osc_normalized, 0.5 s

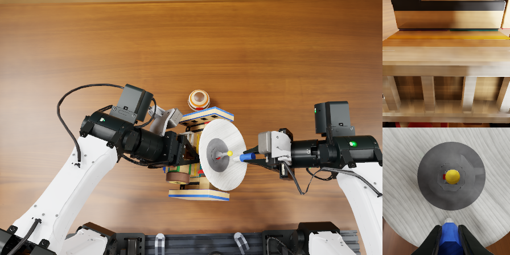R 189 -100 203, 8 87 -48, 100 -7 4, 17. L 192 42 173, -14 -72 -68, -9 -67 73, 63. Camera 33 30 903, 31 0 -95, -2 -100 0

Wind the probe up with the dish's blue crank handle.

[-0.003, -0.002, -0.002, 0.000, 0.000, 0.000, 0.95, 0.001, -0.004, 0.002, 0.000, 0.000, 0.000, -0.10]
